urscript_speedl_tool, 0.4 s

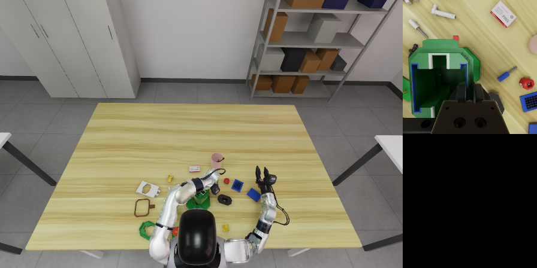R 326 856 505, -2 -8 100, -94 -34 -4, 40. L 38 944 454, -19 96 20, 69 -2 73, 9. Camera 1116, 2 76 65, 100 -3 0

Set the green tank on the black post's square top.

speedl(in_tool([0.000, 0.000, 0.000, 0.00, 0.00, 0.00]), a=5) # right
rq_move(135) # right
speedl(in_tool([-0.002, -0.001, 0.020, 0.00, 0.00, 0.00]), a=5) # left
rq_move(255) # left
